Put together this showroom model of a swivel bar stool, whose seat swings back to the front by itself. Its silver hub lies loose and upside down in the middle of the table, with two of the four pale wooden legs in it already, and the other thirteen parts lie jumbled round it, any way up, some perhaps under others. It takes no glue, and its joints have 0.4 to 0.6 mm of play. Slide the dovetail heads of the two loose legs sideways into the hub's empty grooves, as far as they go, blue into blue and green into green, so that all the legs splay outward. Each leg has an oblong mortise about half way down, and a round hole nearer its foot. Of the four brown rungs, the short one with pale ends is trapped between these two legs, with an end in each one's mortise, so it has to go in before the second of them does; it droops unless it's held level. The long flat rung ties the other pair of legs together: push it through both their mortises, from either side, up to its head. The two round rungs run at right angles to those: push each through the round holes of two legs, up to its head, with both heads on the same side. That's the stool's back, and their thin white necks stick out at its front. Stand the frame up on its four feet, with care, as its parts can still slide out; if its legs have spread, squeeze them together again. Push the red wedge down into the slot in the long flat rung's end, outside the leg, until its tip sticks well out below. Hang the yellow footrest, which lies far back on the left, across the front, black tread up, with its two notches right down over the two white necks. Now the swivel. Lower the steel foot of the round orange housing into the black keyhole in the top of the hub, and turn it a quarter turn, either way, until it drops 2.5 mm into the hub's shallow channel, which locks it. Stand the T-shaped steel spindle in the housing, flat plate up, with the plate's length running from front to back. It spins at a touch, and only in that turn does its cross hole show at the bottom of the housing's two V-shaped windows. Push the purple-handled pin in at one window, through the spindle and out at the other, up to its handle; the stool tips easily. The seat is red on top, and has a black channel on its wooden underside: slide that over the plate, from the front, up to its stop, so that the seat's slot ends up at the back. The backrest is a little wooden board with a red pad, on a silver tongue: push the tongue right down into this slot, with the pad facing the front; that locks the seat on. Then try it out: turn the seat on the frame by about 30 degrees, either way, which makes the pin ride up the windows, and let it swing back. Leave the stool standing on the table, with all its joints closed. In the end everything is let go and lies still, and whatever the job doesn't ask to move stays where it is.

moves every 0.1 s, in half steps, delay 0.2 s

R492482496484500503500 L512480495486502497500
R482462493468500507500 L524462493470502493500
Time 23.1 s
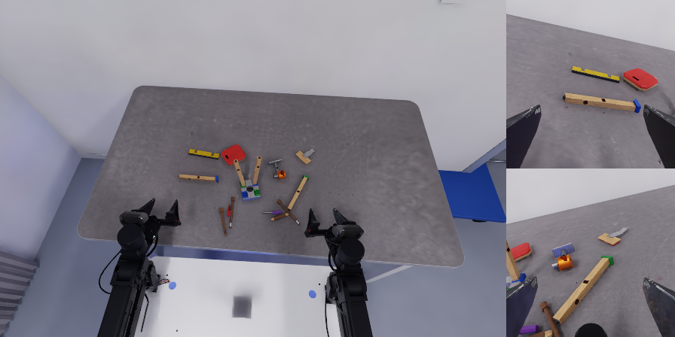C560 R555718335481518597594530513088 L426716342522523595595474484088

R480448493462504506500 L532448495464502494500
R482458495458506504500 L530454495460498498500
R482462499456508496500 L532454497458498504500
R478458501456506492500 L534454498458498508500
R474456505459508486500 L540454502461498514500
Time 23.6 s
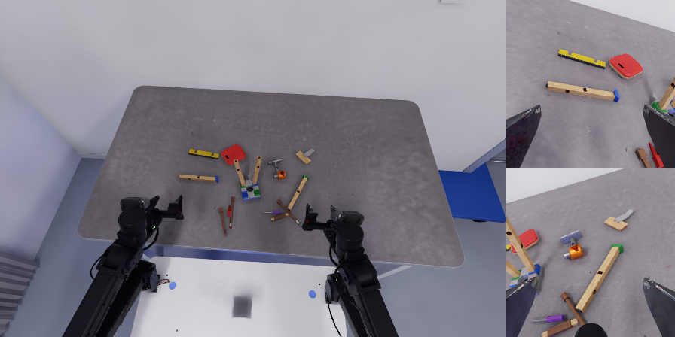C560 R549706334481544587594534503088 L434703341526548584594467490088

R472456507461508482500 L546454504463496520500
R466458512465508474500 L554456506469496527500
R461456514469506469500 L558456505473498531500
R468470509479506473500 L546470502481498527500
R482484503487504481500 L528482499491498520500
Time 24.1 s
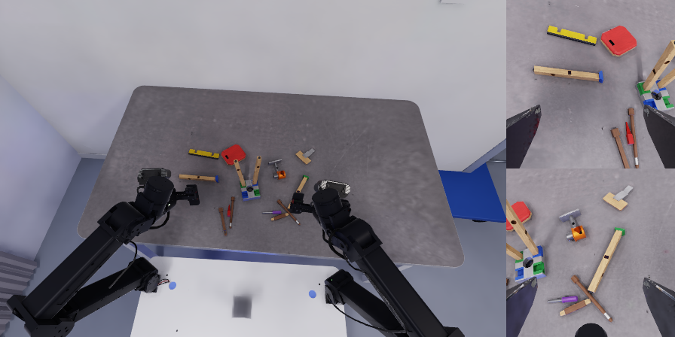C560 R540694336490568572598520494088 L447692342518571568598480495088

R490490500493504484500 L518490497495498516500
R490490502495504488500 L516490499497498512500
R492492504498504490500 L512492499498498510500
R496492504498502492500 L508492500498498508500
R496492504498502492500 L508492502498498508500
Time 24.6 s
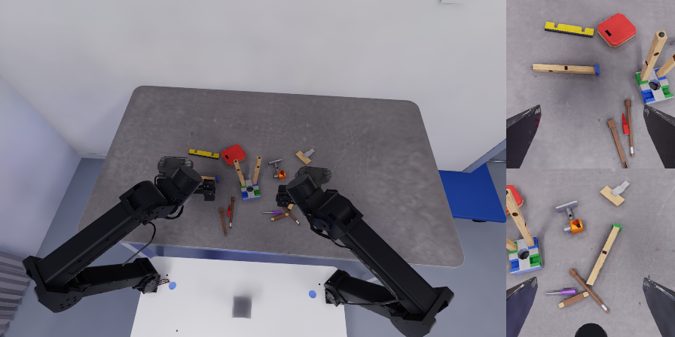C560 R535690337500575566600506493088 L455687342509578562600492495088

R494494502498502492500 L510494502498500508500
R494494502498502492500 L510494502500500508500
R496494502500502492500 L506494502500498508500
R500498502500504494500 L500496502
R504500502
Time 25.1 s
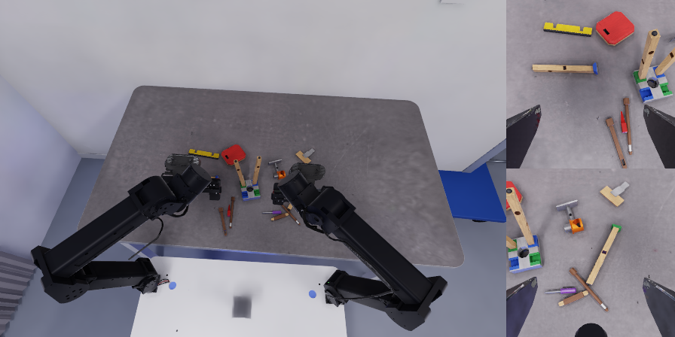C560 R532688338503576564600501493088 L458686343505579561600497495088

R506500502
R504498502
R504500502
hold
hold
